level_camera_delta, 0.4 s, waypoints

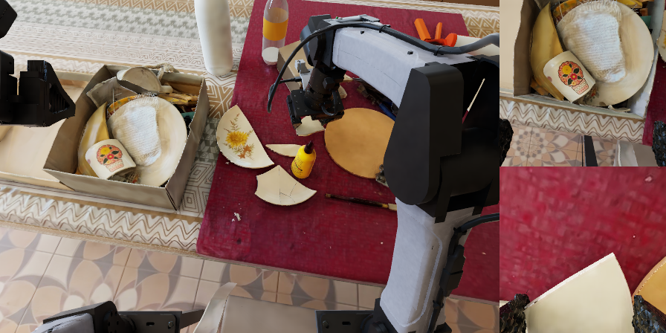R 141 514 383, -1 100 9, 99 0 15, 67. L -274 254 213, 2 89 45, 100 -1 -2, 94. Camera 561, 0 89 45, 100 0 0

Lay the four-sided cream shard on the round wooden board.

R641486488503510501459 L500500500
